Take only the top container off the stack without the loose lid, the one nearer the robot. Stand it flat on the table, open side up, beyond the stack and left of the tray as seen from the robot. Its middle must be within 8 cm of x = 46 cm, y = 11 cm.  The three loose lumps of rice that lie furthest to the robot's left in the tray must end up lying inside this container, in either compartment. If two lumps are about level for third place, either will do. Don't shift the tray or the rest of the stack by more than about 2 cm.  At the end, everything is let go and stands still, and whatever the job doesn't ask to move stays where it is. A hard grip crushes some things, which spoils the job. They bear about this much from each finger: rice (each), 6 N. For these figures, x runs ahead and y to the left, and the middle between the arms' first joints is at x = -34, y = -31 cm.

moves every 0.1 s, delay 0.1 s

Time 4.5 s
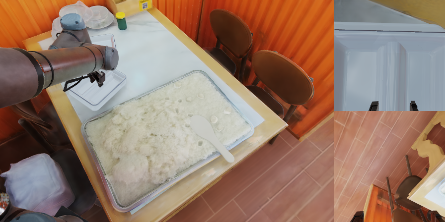C557 R614597264522588543409503541088 L421694408500600500418500557043

L501502499
L501501499500500500463
L501501499500500500477
L501501499500500500485
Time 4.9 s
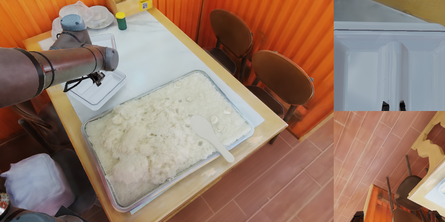C557 R614597264522588543409503541088 L421694408500600500418500557014

L501500499500500500485
L500491499500500500485
L500482499
L501467500
L502453502
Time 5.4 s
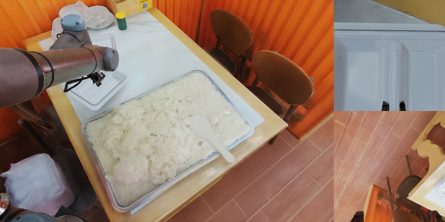C557 R614597264522588543409503541088 L421693407500600500418500557014

L512445508
L522441512
L520453511
L516467509
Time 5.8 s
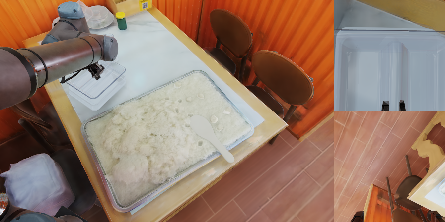C557 R614597264522588543409503541088 L424682409500600500418500557014

L510480505
L505488503
L502493502
L501495502
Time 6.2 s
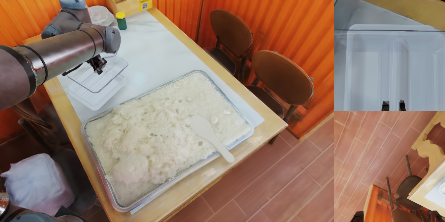C557 R614597264522588543409503541088 L427677410500600500418500557014

L500496501
L500498501
hold
hold
